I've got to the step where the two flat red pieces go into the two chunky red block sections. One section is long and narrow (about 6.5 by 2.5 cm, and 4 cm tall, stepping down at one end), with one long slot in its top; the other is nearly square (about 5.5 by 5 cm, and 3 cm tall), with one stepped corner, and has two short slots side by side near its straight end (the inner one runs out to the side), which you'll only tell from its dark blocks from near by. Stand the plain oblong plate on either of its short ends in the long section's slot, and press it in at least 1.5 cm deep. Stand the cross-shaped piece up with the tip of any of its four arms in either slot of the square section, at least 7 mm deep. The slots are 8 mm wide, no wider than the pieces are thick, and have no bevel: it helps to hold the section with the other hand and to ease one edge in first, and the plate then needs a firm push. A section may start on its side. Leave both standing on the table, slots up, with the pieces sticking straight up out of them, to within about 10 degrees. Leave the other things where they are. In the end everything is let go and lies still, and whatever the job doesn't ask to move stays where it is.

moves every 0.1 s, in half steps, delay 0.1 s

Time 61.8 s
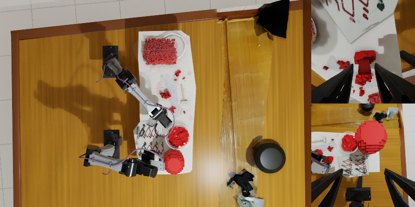C592 R488929165546589500500500400090 L489982233499600499409499541046

L502494502
L502494502
L502494502
L502494502500498498460
L502494502500498498460
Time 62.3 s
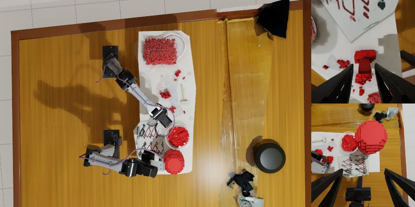C592 R488929165546589500500500400090 L489982233499600500409499541036

L502494500500498498474
L502496500498498500478
L502496500498500500478
L502494500498500500478
L500496500
L500494498
L500494498
L500496498
L500496498
L500496498
L500496498
L500496498
L500496498
L500496498
L500496498
L500496498
L500496498
L500496498
L500496498
L500496498
L500496500
L502496500
L502496500
L502496500
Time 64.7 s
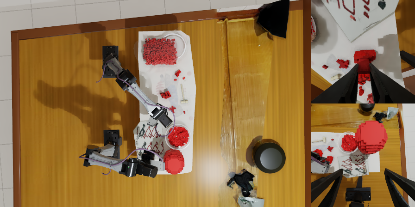C592 R488929165546589500500500400090 L489983234499600500408499540023

L500496498
L500496498
L500496498
L500496498
L500496498
L498506502502500502490
L498516506504500504490
L492534512508500508490
L487552518512500512490
L481564523516500516490
L477576527518500517490
L477576527518500517490
L479576527518500517490
L477576527518500517490
L477576527518500517490
L477576527518500517490
L477576527518500517490
L477578527518500517490
L477578527518500517490
L477578527518500517490
L477578527518500517490
L477578529518500517490
L477580529518500517490
L477580529518500517490
L477580529518500517490
L477580529518500517490
L477580529518500517490
L477580529518500517490
L477580529518500517490
L477582529518500517490
L477582529518500517490
L477582529518500517490
L477582529518500517490
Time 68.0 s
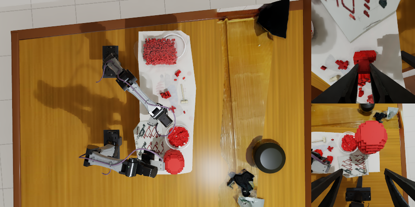C592 R488929165546589500500500400090 L489984234498600500408498540023

L477582529518500517490
L477582529518500517490
L477582529518500517490
L477582529518500517490
L477582529518500517490
L477582529518500517490
L477584529518500517490
L477584529518500517490
L477584529518500517490
L475584529518500517490
L475584529520500517490
L475584531520500517490
L485558520512500512490
L494530508506500504490
L500510502500500500490
L506490496496500496490
L504492498
L504492498
L504492498
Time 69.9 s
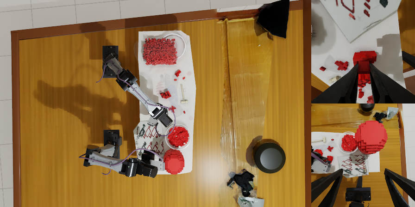C592 R488929165546589500500500400090 L490985234498600499408499540023

L504494500
L502494500
L502492500
L502494500
L502494500
L502494500
L502494500
L502494500
L502494502
hold
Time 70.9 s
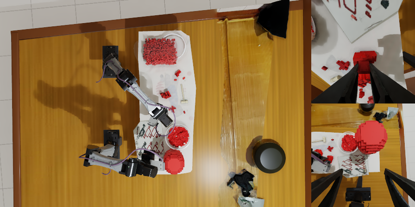C592 R488929165546589500500500400090 L490984233499600498408500540023

hold
L496504502
L496506502
L496504502
L496504502
L498504502
L498504502
L498504502
L498504502
L498504502
L498504502
L498504502
L496510504502500502490
L496516508504500504490
